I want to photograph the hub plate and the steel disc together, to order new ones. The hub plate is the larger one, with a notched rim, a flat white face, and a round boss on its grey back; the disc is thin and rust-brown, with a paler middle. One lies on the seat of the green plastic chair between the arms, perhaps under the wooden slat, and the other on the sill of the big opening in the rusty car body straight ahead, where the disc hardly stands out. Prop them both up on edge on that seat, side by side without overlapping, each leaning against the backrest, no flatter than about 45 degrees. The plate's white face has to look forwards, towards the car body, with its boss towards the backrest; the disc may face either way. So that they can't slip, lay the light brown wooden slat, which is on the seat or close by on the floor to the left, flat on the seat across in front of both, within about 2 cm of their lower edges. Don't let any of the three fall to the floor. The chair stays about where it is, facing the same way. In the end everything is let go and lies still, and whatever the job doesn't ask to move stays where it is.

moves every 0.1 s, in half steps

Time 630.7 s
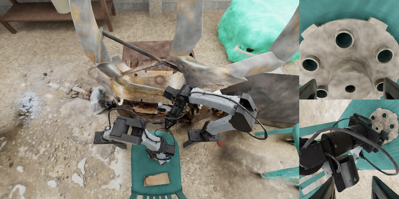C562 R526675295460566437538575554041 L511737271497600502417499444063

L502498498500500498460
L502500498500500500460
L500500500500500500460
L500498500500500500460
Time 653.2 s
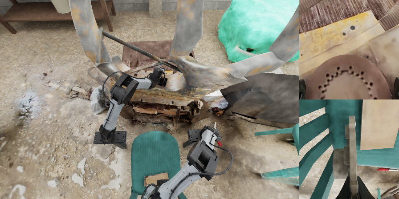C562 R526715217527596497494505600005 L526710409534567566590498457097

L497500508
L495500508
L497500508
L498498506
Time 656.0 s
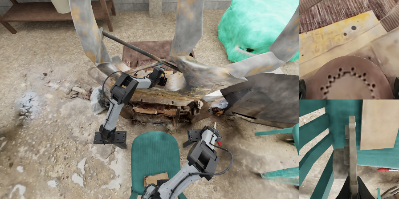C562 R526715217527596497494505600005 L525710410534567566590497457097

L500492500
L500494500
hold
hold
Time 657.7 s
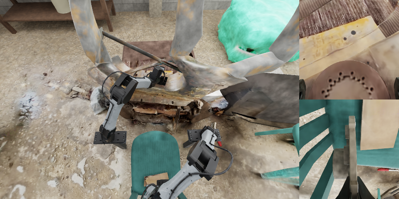C562 R526715217527596497494505600005 L526708411534565567590497457097

L498526498
L498530496
L498534496
L496536494
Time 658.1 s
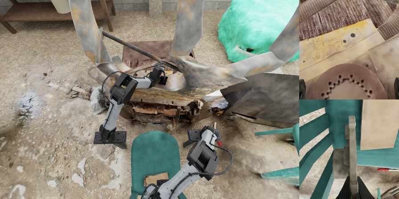C562 R526715217527596497494505600005 L526707411535564568590496457097

L496536494
L496538494494500504500
L495538492494500504500
L495538492494500504500
L495538492494500504500
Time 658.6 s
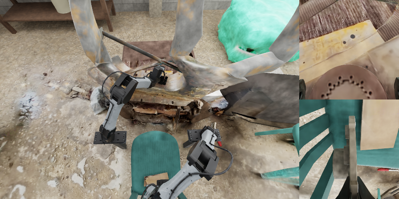C562 R526715217527596497494505600005 L526707411535564568590496457097

L495538492494500504500
L495534492494500504500
L496520494
L498510496
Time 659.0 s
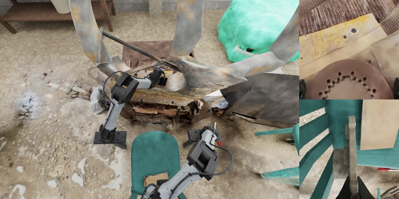C562 R526715217527596497494505600005 L526711411534565567590497457097

L498508496
L498508496
L498508496
L498508496
L498506496
L498508496
L498506496
L498506496
L498506496
L498506498
L498506498
L498506498
L498506498
L498506498
L498506498
L498506498
R500500500500500500520 L498504498500500502463
R500500500500500500520 L498504498500500500463
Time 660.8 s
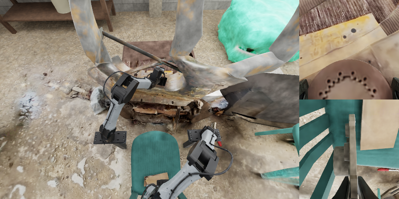C562 R526715217527596497494505600010 L526711411535565567590496457091

R500500500500500500514 L498504498500500502470
L498504498498500502470
L498504498498500502470
L498504498
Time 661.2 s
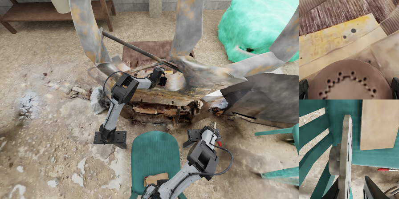C562 R526715217527596497494505600024 L526711411534565568590496457091

R501500492492500499500
R503500484482500499500
R506502477474500496500
R515496481471498494500 L498504498
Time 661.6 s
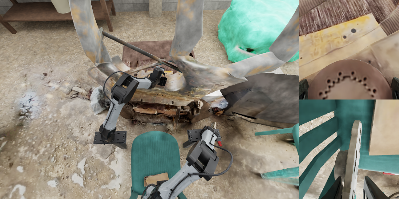C562 R526718214527596489495513599024 L526711411534565568590496457091

R510484477467498495500 L500496500
R506476475464498497500 L500490500
R504464480470496498500 L498484496
R507454489478496498500 L495478492
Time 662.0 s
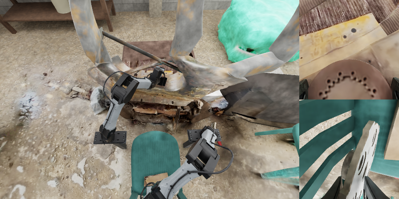C562 R526718210528593476496526597024 L526711411534565567590497457091

R510440497486498501500 L491478483
R510430503490498503500 L488476477
R528432520499506510500 L491478483502498496473
R547438536507512515500 L496478494502498494500
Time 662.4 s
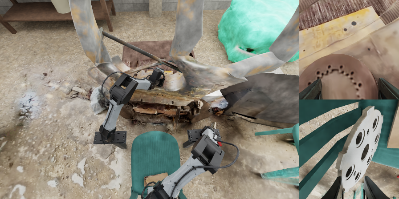C562 R529710211527592472497530595024 L524711407533567567590500456062

R573442558518524525500 L500478498502498494500
R588444567525530532500 L502478500502498494500
R596444577531536536500 L502478500501498492500
R589448583533542539500 L502478500501498492500
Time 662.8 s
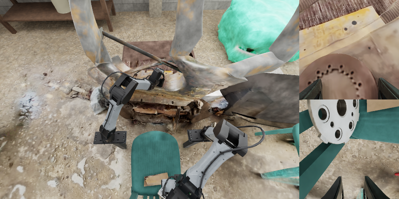C562 R545700220511597480503520598024 L524711407533567567590500456061

R583454588533546541500 L502480502500498494500
R584456594536548543500 L504480504502498494500
R575460590533548541500 L506478506501498492500
R565462581530548544500 L506478504502498494500
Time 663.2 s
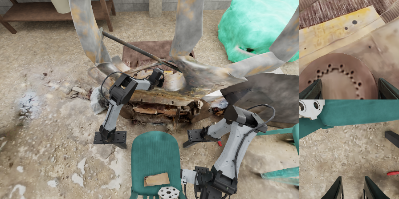C562 R561694231494600495514505599024 L523711407533567567590499457061

R537472563521542538500 L504480504
R518480547513534533500 L506480504
R498488530506524524500 L506482506
R494494523503516516500 L506482506
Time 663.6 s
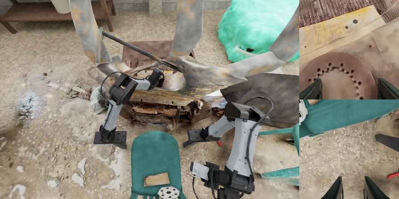C562 R568690238481598507530499595024 L523711406532568566591498458061

R489498517503510512500 L506482506
R493500517505504510500 L504482506
R493500517505502508500 L504482506
R495500514505500508500 L504484506
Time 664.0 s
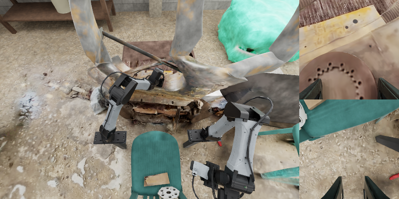C562 R567690239479597508533499594024 L523711406532568566591498458061

R495498510502500506500 L504484506
R496498506 L504486506
R498500504 L504488506
L504492504
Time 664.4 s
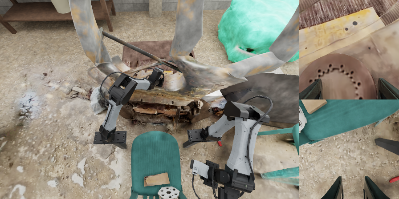C562 R567690240477597509533500594024 L523710407533567567591498458061

L504492504
L504494504
L504494504
L504494504
L504494504
L502494504
L502494504
L502496504
L502496502
hold
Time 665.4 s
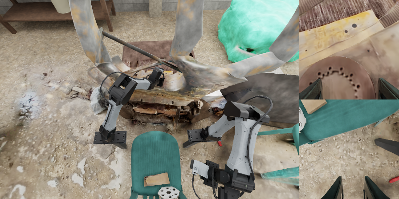C562 R567690240477597509533499594024 L524709407533566567591498458061

hold
hold
L492500497498500500538
L484502495496500500538
L477504492492500503519
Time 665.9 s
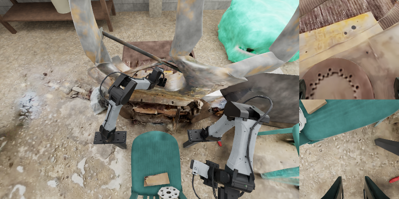C562 R567690240477597509533499594024 L524708407534566567590497458097

L467510489490500505500
L461520487488500505500
L461524483488500505500
L463524485488498505500
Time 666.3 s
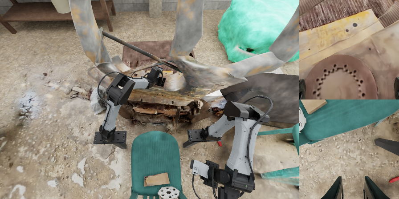C562 R567690240477597509533499594024 L521707406535568565590496456097

L471520488492498505500
L477518490494498504500
L477518492494496504500
L477518492494496504500
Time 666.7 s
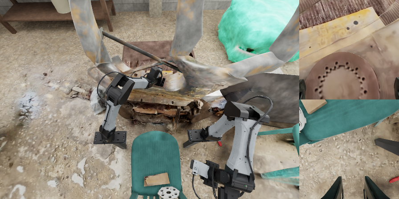C562 R567690240477597509533499594024 L521707406535569564590496456097

L477516492494496504500
L479516494496498504500
L486512495
L494510496
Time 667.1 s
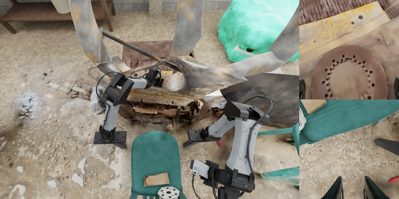C562 R567690240477597509533499594024 L518709405533570563590496457097

L500506498
L502504498
L502504498
L502504498
L502504498
L502504498
L502504498
L500504498
L500504498
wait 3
L502506500
L502510500
L502514500
L500520498
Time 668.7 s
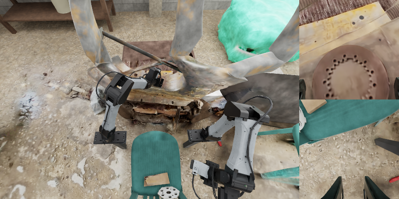C562 R567690240477597509533499594024 L518709405533570564590496457097

L500522498
L502526498
L502530498
L502534498
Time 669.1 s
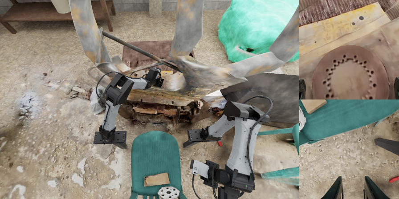C562 R567690240477597509533499594024 L518709405533569564590496457097

L500534498
L500534496
L500534496494500502500
L500534496494498502500
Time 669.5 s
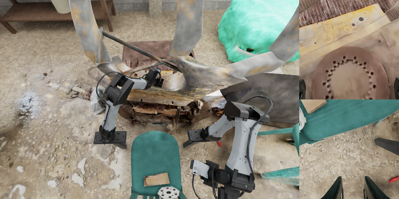C562 R567690240477597509533499594024 L518709406533569564590496457097

L500534496494500502500
L500530496494500502500
L500518496
L502508498
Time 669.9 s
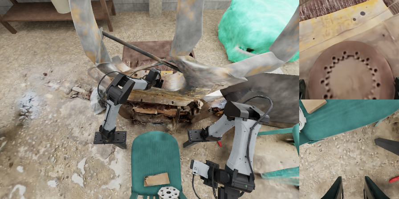C562 R567690240477597509533499594024 L518712405533570564590497457097

L502508498
L502508498
L502506498
L502506498
L502506500
L502506500
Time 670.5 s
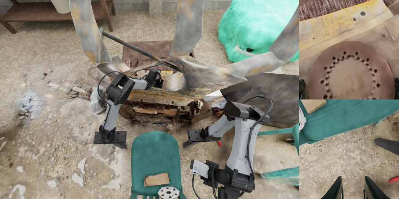C562 R567690240477597509533499594024 L518712406533570564591496458097

L502506498
L500506498
L500506498
L500506496498500502463
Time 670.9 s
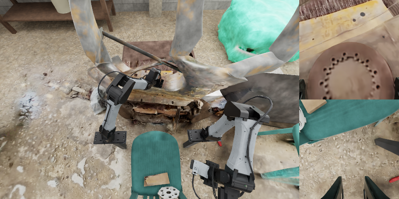C562 R567690240477597509533499594024 L518712406533570564591496458097

L500504496498500502463
L498506496498500502468
L498504496500500502468
L498504496500500502468
L498504496
L498504496
L498504496
L498504496
L498498498
L498490498
L498482494
L498472494
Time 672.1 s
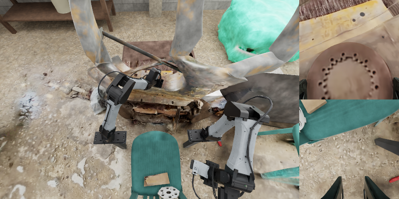C562 R567690240477597509533499594024 L518712406533570563591496458092

L493470483
L486468473
L488470475
L493470485
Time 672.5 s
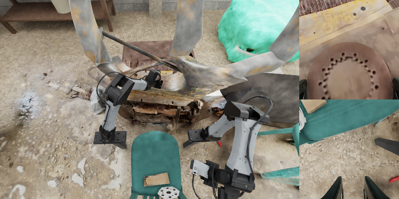C562 R567690240477597509533499594024 L517712403531572563591497458092

L497470492
L497470492
L497470492
L497470492
L500470498
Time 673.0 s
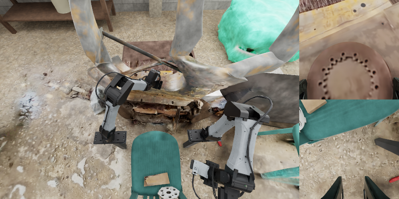C562 R567690240477597509533499594024 L516712401531572562591497458092

L502472504504500496490
L505472508506500494490
L507472509506500494490
L507474509506500494490
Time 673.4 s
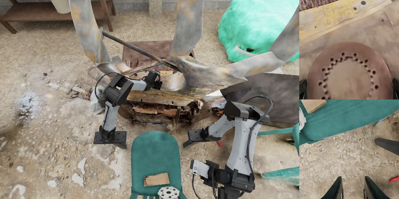C562 R567690240477597509533499594024 L515712400530573561591498458092

L507474511506500496490
L505476512506500496490
L505480510506500496490
L505484510
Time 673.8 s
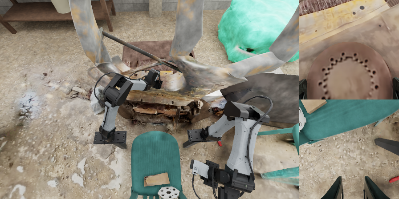C562 R567690240477597509533499594024 L516710401531572562591497458092

L502490506
L502494506
L500496506
L502496504
L502496504
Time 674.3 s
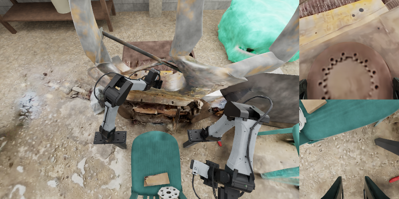C562 R567690240477597509533499594024 L516709401532571563591497458092

L502496502
L502498504
L502496504
L502498504
L502496504
L502498502
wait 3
L493502487
L486502475
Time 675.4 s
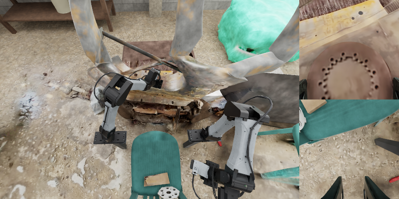C562 R567690240477597509533499594024 L516708402533570564591496458092

L471502442
L457510413494500502490
L451500394492500505490
L449488388492498505490
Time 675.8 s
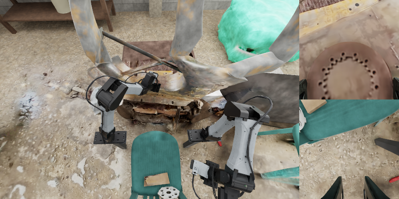C562 R567690240477597509533499594024 L512705390534569563590496456092

L450482376489498507490
L449488366483498511490
L452508357475498518490
L456520353470498521490
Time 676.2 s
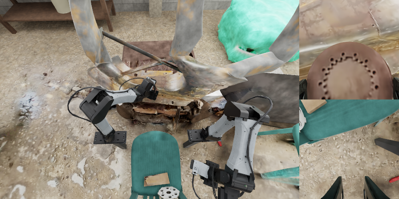C562 R567690240477597509533499594024 L506698368533576556588497452092

L458528353468498523490
L458526355468498523490
L459524359470498522490
L457524359470496522490
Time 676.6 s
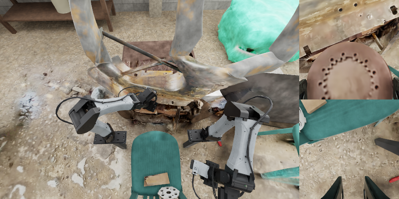C562 R567690240477597509533499594024 L502698343526588540585499448092

L455526361470494522490
L455528361468494525490
L455528361468494525490
L459524359468494523490
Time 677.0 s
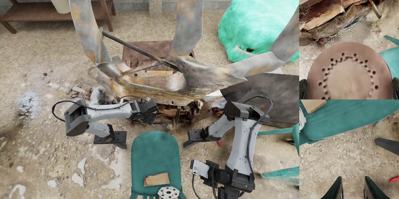C562 R567690240477597509533499594024 L497699322516595526583501444092

L465520358467492519490
L469520360467492517490
L475522360469490515490
L477524359469488513490
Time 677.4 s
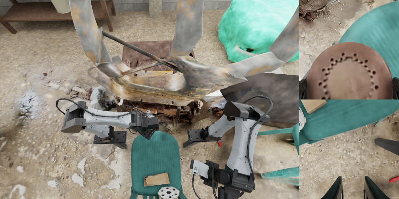C562 R567690240477597509533499594024 L494700295510599508580497440092

L479528359469486511490
L477534359469484511490
L477542361471482508490
L473554364471482510490
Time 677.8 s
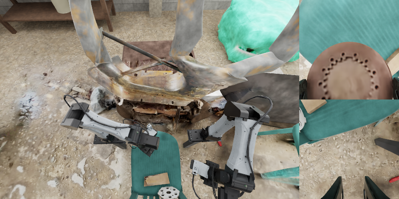C562 R567690240477597509533499594024 L497700273516599493578484440092

L468566370475480512490
L466574376477478512490
L466576380481478512490
L467580388483478511490
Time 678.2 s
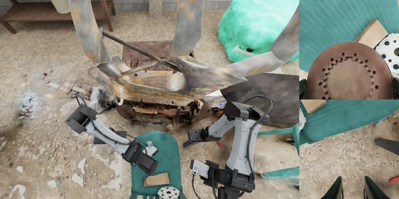C562 R567690240477597509533499594024 L499704247524594476577466445092

L469584392485478509490
L472586400487478509490
L475586412493478509490
L480584423496478506490
